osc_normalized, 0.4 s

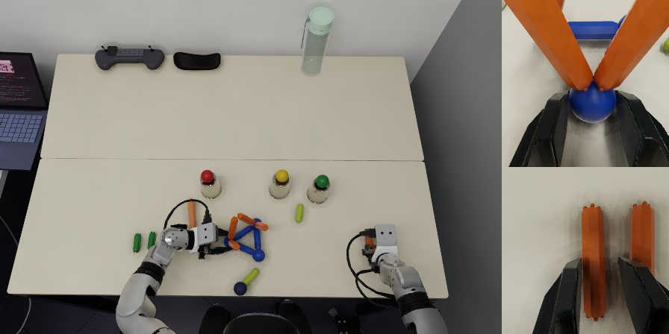R 255 -318 20, 55 -4 -83, -4 -100 2, 27. L 284 62 20, 4 -87 -48, -100 -4 -1, 34. Camera 39 2 1020, 42 -1 -91, -4 -100 -1

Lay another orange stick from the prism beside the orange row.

[-0.057, 0.366, 0.166, 0.099, -0.436, 0.149, 0.34, 0.000, 0.000, 0.000, 0.000, 0.000, 0.000, 1.00]
